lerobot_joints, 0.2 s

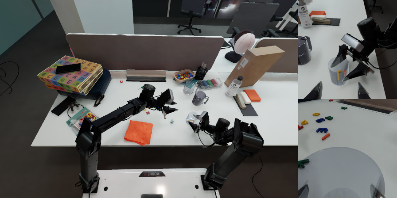R joints -22 103 26 50 -64 -25, 355 -283 54, 70 68 -23, 69 -72 -2, 65. L joints -40 110 88 -2 46 19, 333 -134 228, 2 -96 -29, -100 -3 1, 36. Camera -78 34 817, 62 -3 -79, -2 -100 3
{"right_j1.pos": -22.4, "right_j2.pos": 103.3, "right_j3.pos": 25.9, "right_j4.pos": 49.7, "right_j5.pos": -63.6, "right_j6.pos": -25.5, "right_grip.pos": 74, "left_j1.pos": -40.0, "left_j2.pos": 109.9, "left_j3.pos": 88.4, "left_j4.pos": -2.5, "left_j5.pos": 45.6, "left_j6.pos": 19.3, "left_grip.pos": 41}

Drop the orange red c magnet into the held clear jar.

{"right_j1.pos": -22.3, "right_j2.pos": 107.1, "right_j3.pos": 25.6, "right_j4.pos": 54.5, "right_j5.pos": -63.4, "right_j6.pos": -25.2, "right_grip.pos": 28, "left_j1.pos": -40.1, "left_j2.pos": 110.1, "left_j3.pos": 88.6, "left_j4.pos": -3.3, "left_j5.pos": 45.4, "left_j6.pos": 20.1, "left_grip.pos": 41}
